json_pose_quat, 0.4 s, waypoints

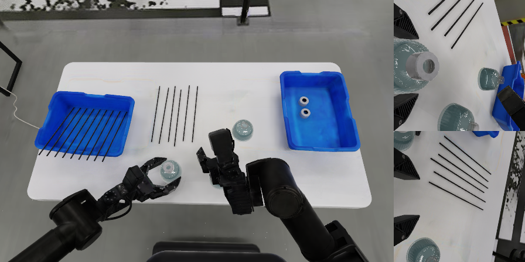R 399 -16 133, 66 22 -72, 32 -95 1, 55. L 359 116 22, 56 -67 -50, -77 -64 0, 80. Camera 151 -1 856, 39 4 -92, 3 -100 -3
{"right": {"position": [0.399, -0.016, 0.133], "rotation": [0.058, -0.914, -0.153, -0.371], "gripper": 0.055}, "left": {"position": [0.359, 0.116, 0.022], "rotation": [0.212, 0.783, -0.367, 0.455], "gripper": 0.080}}

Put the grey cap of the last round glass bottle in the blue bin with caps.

{"right": {"position": [0.333, 0.123, 0.128], "rotation": [0.062, -0.912, -0.143, -0.379]}, "left": {"position": [0.358, 0.116, 0.020], "rotation": [0.212, 0.785, -0.367, 0.453], "gripper": 0.060}}
